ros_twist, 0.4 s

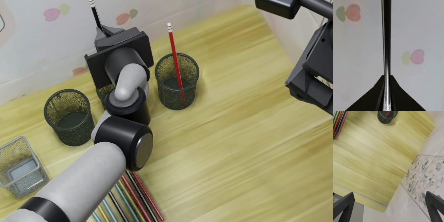R 397 -150 412, 31 1 -95, 62 -76 20, 89. L 649 65 234, 94 12 -31, -13 99 0, 7. Camera 189 111 872, 40 -14 -90, -33 -94 0

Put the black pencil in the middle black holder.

right_twist: {linear: {x: 0.000, y: 0.000, z: 0.000}, angular: {x: 0.00, y: 0.00, z: 0.00}}
right_gripper: {position: 0.090}
left_twist: {linear: {x: -0.008, y: 0.002, z: -0.102}, angular: {x: 0.00, y: 0.01, z: 0.00}}
left_gripper: {position: 0.000}
